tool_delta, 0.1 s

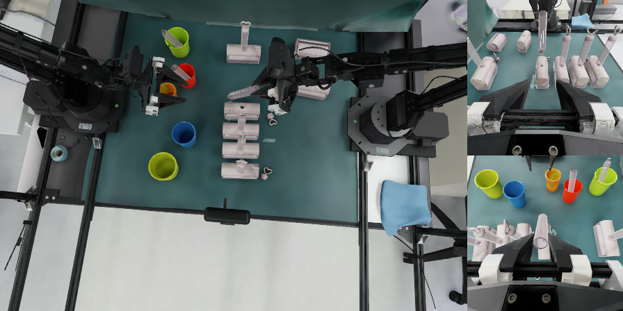R 64 699 319, -75 66 6, 9 0 100, 20. L -131 733 329, 96 27 -7, -7 0 -100, 42. Camera 901, 1 98 20, 100 -1 0

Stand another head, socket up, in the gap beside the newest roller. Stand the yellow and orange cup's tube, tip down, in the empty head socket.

R495499508500478500480 L499499500500500500501
